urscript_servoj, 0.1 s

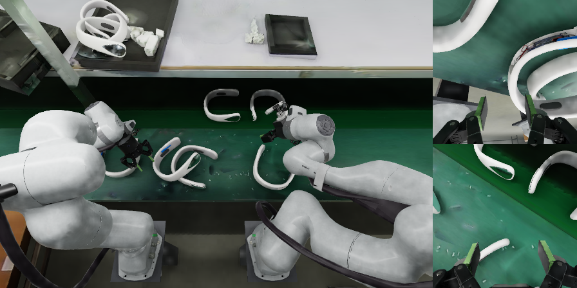R joints -125 47 98 -161 -59 159 -11, 440 -285 180, 43 32 -85, 61 -80 1, 88. L joints -2 -5 13 -153 -22 123 -10, 310 270 108, -30 -39 -87, 64 -76 11, 58. Camera -102 -48 1116, 46 0 -89, 0 -100 0
servoj([-2.1743, 0.8150, 1.7144, -2.8100, -1.0223, 2.7789, -0.1966]) # right
rq_move(0) # right
servoj([-0.0349, -0.0791, 0.2355, -2.6725, -0.3784, 2.1495, -0.1826]) # left
rq_move(85) # left

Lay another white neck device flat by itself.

servoj([-0.0463, -0.0741, 0.2292, -2.6701, -0.4077, 2.1502, -0.1669]) # left
rq_move(86) # left
